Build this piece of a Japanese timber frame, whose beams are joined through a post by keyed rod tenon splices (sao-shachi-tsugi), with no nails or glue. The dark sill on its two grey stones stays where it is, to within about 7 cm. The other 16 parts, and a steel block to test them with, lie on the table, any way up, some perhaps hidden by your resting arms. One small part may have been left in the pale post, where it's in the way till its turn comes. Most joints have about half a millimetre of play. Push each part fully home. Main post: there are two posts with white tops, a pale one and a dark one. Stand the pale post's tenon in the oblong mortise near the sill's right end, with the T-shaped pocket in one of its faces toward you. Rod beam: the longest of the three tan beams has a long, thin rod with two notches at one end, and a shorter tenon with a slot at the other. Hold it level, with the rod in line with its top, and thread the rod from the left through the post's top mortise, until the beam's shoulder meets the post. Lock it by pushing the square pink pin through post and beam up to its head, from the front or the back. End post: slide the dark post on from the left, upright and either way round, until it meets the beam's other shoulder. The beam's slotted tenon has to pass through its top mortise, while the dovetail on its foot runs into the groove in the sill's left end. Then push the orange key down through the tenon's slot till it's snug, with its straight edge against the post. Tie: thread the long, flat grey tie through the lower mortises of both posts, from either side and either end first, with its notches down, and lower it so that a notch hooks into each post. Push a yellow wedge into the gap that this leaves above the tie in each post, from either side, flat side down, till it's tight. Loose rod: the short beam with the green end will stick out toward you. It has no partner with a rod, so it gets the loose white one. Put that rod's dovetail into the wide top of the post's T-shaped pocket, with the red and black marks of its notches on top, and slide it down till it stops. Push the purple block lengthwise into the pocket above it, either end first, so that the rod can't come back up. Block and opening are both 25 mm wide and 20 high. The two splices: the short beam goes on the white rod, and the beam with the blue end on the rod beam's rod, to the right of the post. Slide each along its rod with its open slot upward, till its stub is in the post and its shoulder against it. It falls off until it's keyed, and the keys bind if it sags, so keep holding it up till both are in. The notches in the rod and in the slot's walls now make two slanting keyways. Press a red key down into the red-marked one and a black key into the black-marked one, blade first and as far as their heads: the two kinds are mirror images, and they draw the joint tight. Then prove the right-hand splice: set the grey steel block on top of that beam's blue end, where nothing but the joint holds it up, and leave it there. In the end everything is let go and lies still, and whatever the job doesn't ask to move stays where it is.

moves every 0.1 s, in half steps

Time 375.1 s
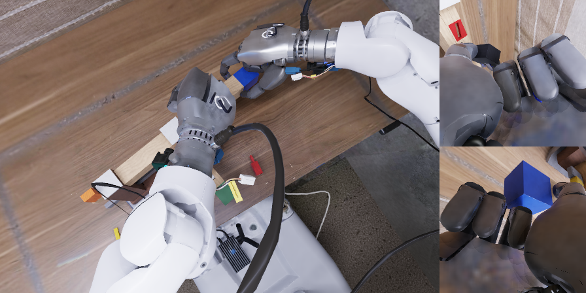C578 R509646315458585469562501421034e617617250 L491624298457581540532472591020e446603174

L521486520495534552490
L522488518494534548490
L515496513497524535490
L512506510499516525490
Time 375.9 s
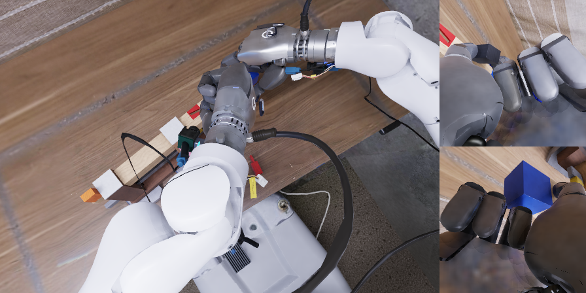C578 R509646315458585469562501421034e617617250 L495625301442565549559492580020e446592184

hold
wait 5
L498506500
L498512500
L498514498498500498490
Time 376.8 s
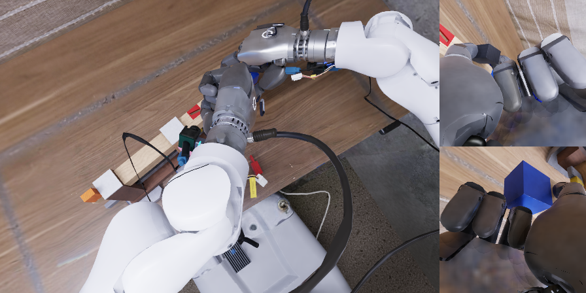C578 R509646315458585469562501421034e617617250 L495626302442565550559492580020e446593184

L497518496
L498518498
L498518498
L500514498
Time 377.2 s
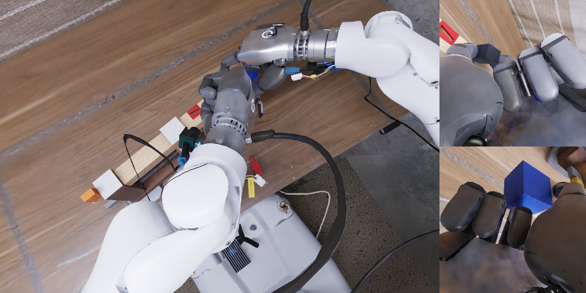C578 R509646315458585469562501421034e617617250 L495629302442565549560492580020e446593184

L500512498
L498510498
L498510498
L498510498
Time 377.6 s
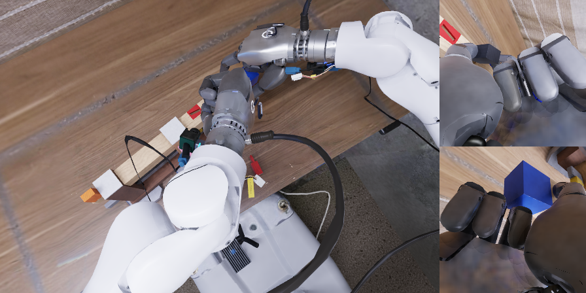C578 R509646315458585469562501421034e617617250 L495630302443565549560492580020e446594184

L498510498
L500512498
L498510498
L497514496
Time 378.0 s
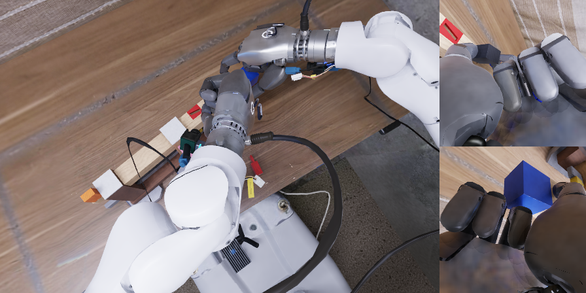C578 R509646315458585469562501421034e617617250 L495631302443565549560492580020e447595184

L497516495
L497518495496500499490
L499518496
L499518496
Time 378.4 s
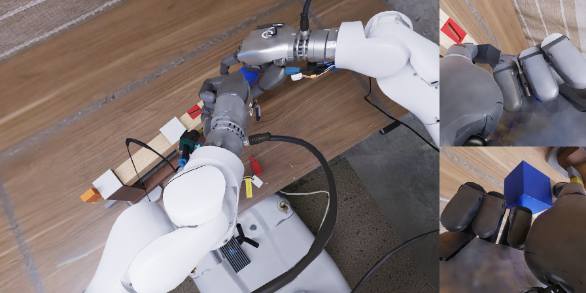C578 R509646315458585469562501421034e617617250 L495633301443566549560492580020e447595183

L499518496
L499516496
L499516496
L499516496
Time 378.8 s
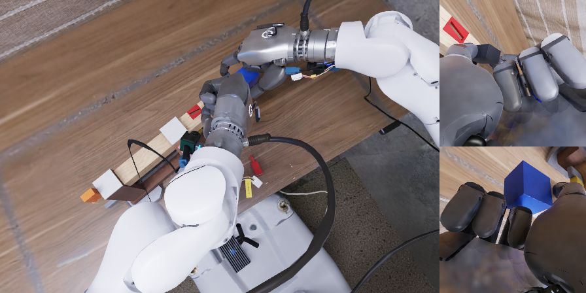C578 R509646315458585469562501421034e617617250 L495635301443566549560492580020e447596183

L499514496
L499512494
L499512496
L499516496
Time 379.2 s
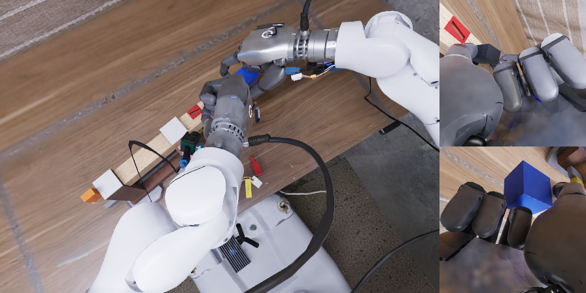C578 R509646315458585469562501421034e617617250 L495635301443566549560492580020e447596183

L499516494
L499516494
L499516494
L499518494
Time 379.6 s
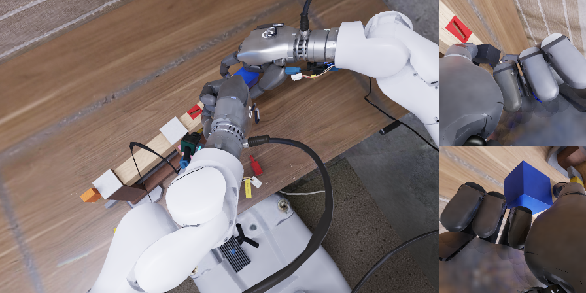C578 R509646315458585469562501421034e617617250 L495636302443566549560492580020e447597182

L498520492
L498524490
L500500500500500500490
hold
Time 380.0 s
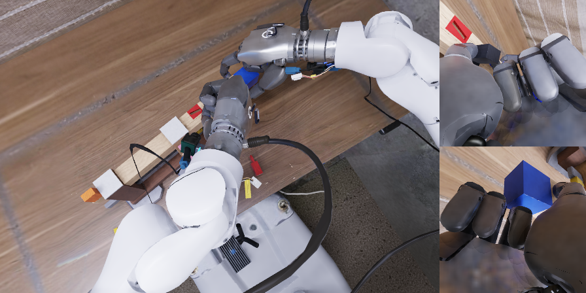C578 R509646315458585469562501421034e617617250 L495636302443565550560492580020e447597182

hold
hold
hold
L500502498500500500516
L500502500500500500516
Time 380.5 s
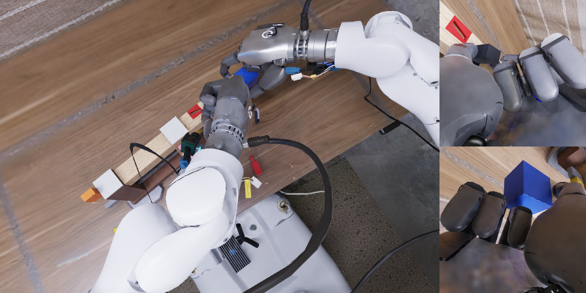C578 R509646315458585469562501421034e617617250 L495636302443565550560492580020e447597182

L500502500500500500514
hold
hold
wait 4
L517480484
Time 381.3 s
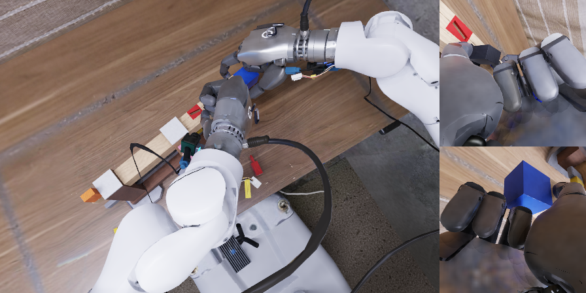C578 R509646315458585469562501421034e617617250 L495636301443566549560492580031e447597182

L533462471
L553464452502506500506
L561478442505510503506
L564520427505516505512
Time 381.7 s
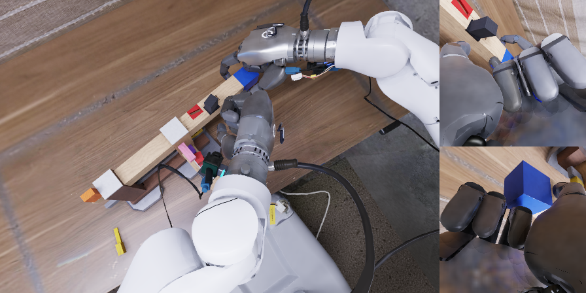C578 R509646315458585469562501421034e617617250 L504631293444564552562492578036e447598181

L563552421505522505510
L558580416501524506505
L552586418501524506500
L547596423501524506500
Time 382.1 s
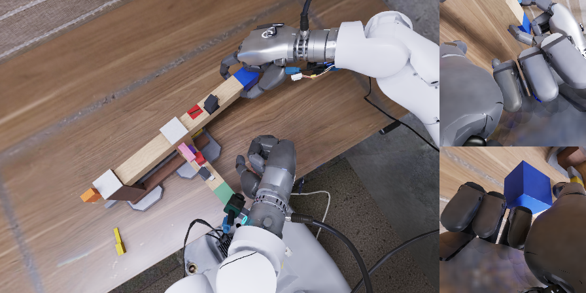C578 R509646315458585469562501421034e617617250 L516644278451558565575491565044e446606169

L544602425501522506500
L537610431502522508500
L533612434501522506500
L524618440499522506500
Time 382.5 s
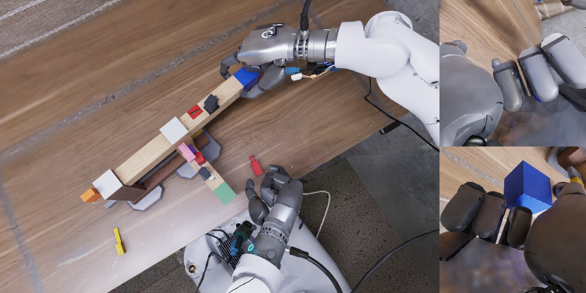C578 R509646315458585469562501421034e617617250 L523663267459552575585493552044e446612157

L517622445499522506500
L508606460499514504500
L500588471498508502500
L501558484498506502500
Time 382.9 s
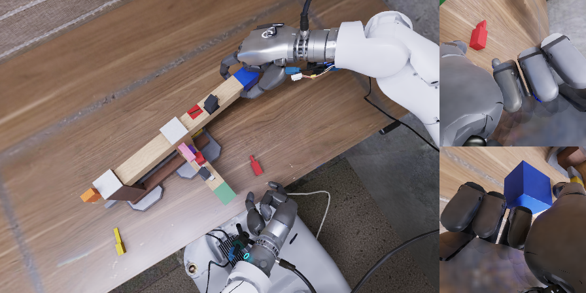C578 R509646315458585469562501421034e617617250 L525681261465550579590495543044e448615151

L498542488
L499518496
L500506500
hold
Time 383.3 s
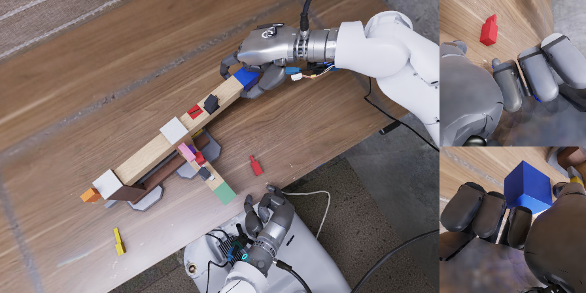C578 R509646315458585469562501421034e617617250 L524684259465550579591496542044e449616151

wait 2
L507498531502502500500
L512496559
L511490573504502501500
L501506561504502501489
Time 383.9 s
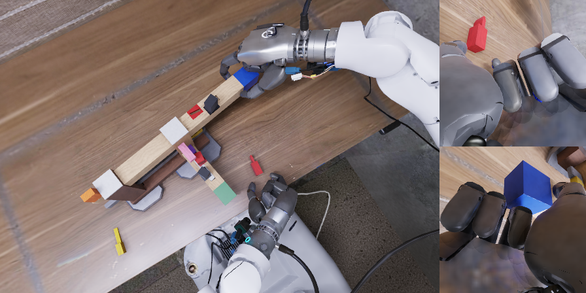C578 R509646315458585469562501421034e617617250 L527685269467550580592495540043e451617157

L489530545502500502489
L485530528500498502488
L493516514500500500494
L501506506500500500488
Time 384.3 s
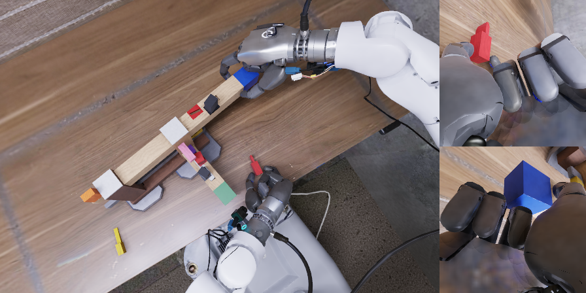C578 R509646315458585469562501421034e617617250 L525689273467549581592496540026e454619160

L498506502500500500491
L498506502500500500486
L498510500500500500490
L498508498498500500486
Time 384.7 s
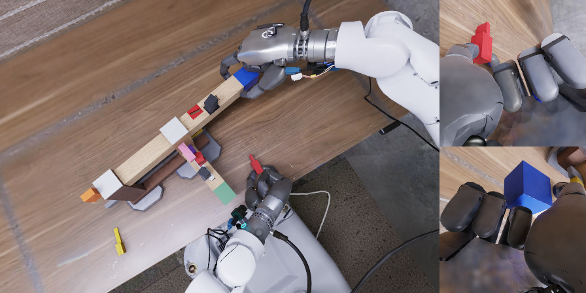C578 R509646315458585469562501421034e617617250 L525689274467549581592495540016e454619160

L499508496498500500486
L499506496498500500486
L499506496
L499506496
L499484496
L499462496
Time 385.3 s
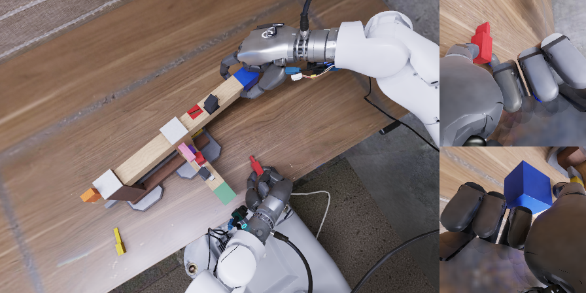C578 R509646315458585469562501421034e617617250 L526689273467550580592496540016e454618160

L496442501
L494428511
L494450511
L494474509
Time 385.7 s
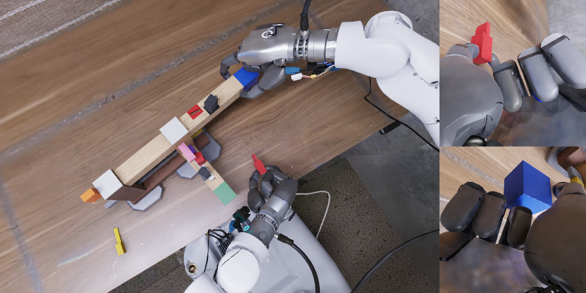C578 R509646315458585469562501421034e617617250 L526680273468550580592496540016e451616160

L493492506
L495494505
L497492505
L497492505
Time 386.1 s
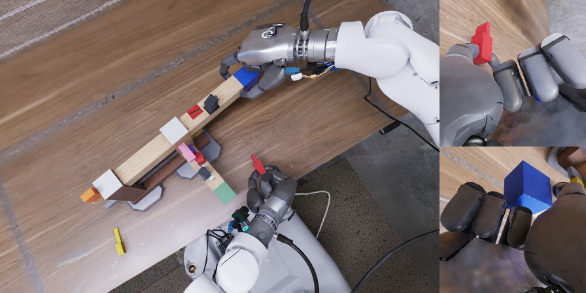C578 R509646315458585469562501421034e617617250 L526680273467550580592496540016e451616160

L497494505
L497496505
hold
hold
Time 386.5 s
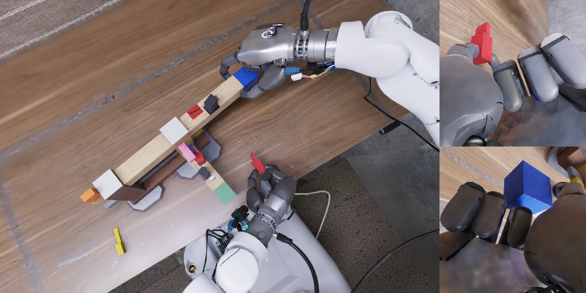C578 R509646315458585469562501421034e617617250 L525679274467549581592496540016e450615160

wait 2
L491464506496490489490
L480430512493482477490
L466394525493474467490
L457386527491468459490
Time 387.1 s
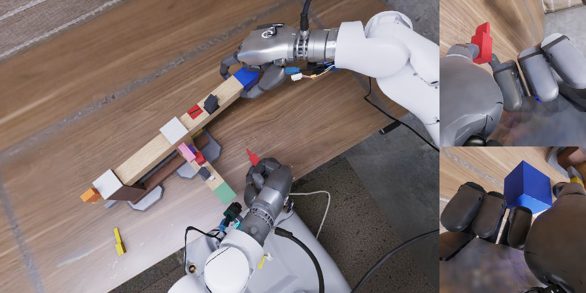C578 R509646315458585469562501421034e617617250 L522666276467562572583482553016e448613159

L452378533491464455490
L449380531488462451490
L448386533490460451490
L446394534490460451490
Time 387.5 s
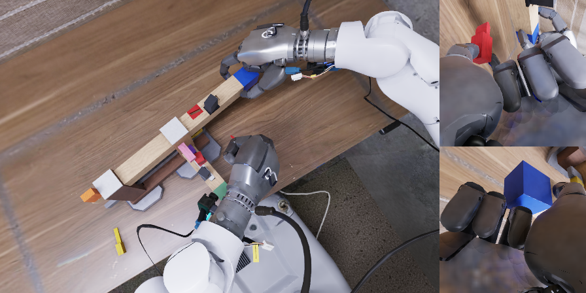C578 R509646315458585469562501421034e617617250 L514646281473577558559465573016e445610157

L449410531487462450490
L450416533487460450490
L452426533487460450490
L453436530487462448490
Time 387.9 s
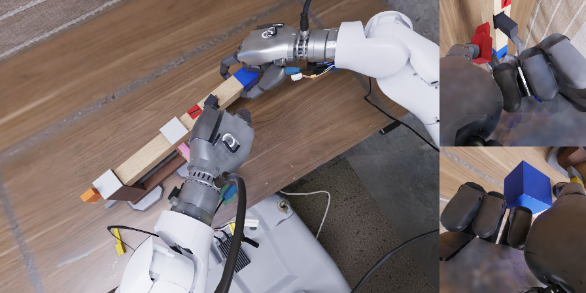C578 R509646315458585469562501421034e617617250 L503628287493590542517459590016e446611158

L451448531487462448490
L451456531485460448490
L455468530485460448490
L457474529487462448490
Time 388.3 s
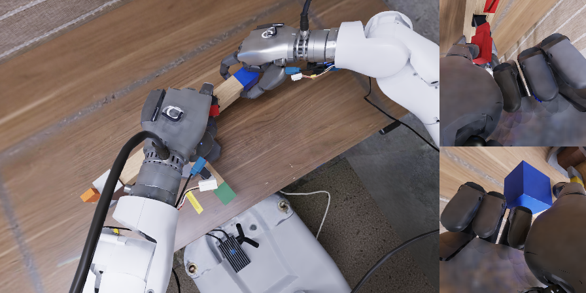C578 R509646315458585469562501421034e617617250 L493620293517593534478470593016e450615161

L461486527487464450490
L463494526486464452490
L475510519490474463490
L484522513495484477490
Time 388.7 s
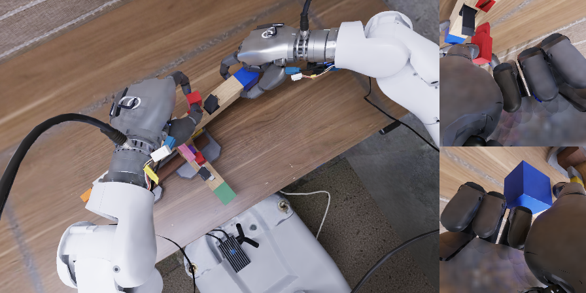C578 R509646315458585469562501421034e617617250 L487619297536588532452487587016e456619165

L491526506495490485490
L493520506496494489490
L498510502499496494490
L500506500
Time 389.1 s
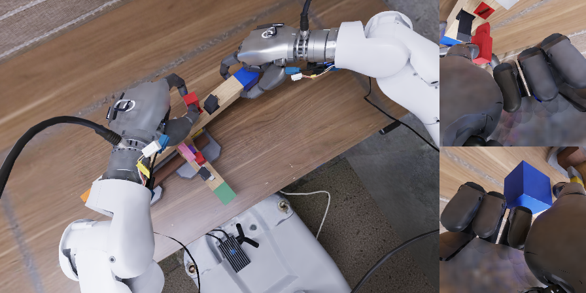C578 R509646315458585469562501421034e617617250 L485622298540586532448493585016e458620165

L502502500
hold
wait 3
L502506502
L502512502
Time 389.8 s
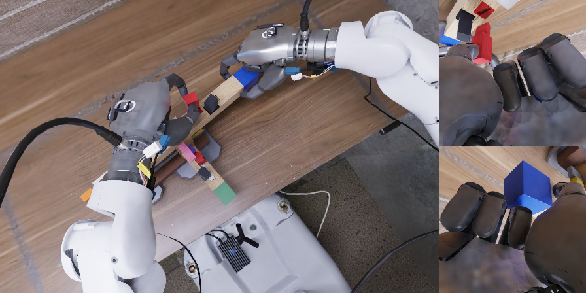C578 R509646315458585469562501421034e617617250 L485623298540586533448492585016e458621164

L502518500
L500520500
L500520500498502500490
L502518500
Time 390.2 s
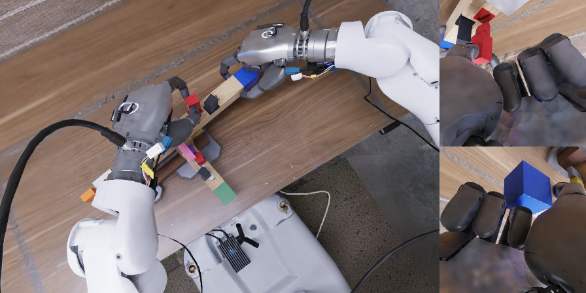C578 R509646315458585469562501421034e617617250 L486626298540586532448492585016e459622164

L500512498
L500508498
L500504498
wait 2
L498506500
L498506500498500498490
